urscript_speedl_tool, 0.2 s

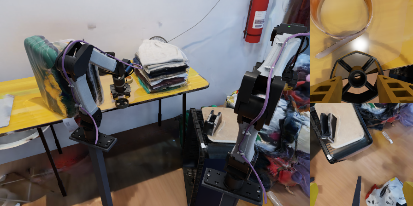R 436 423 728, 17 90 41, 91 2 -41, 93. L -182 669 1011, -4 92 40, 97 -5 23, 36. Camera 721, 0 57 82, 100 0 0

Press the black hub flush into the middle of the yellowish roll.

speedl(in_tool([0.000, 0.000, 0.000, 0.00, 0.00, 0.00]), a=5) # right
rq_move(0) # right
speedl(in_tool([-0.012, -0.005, 0.019, 0.05, -0.05, 0.02]), a=5) # left
rq_move(158) # left
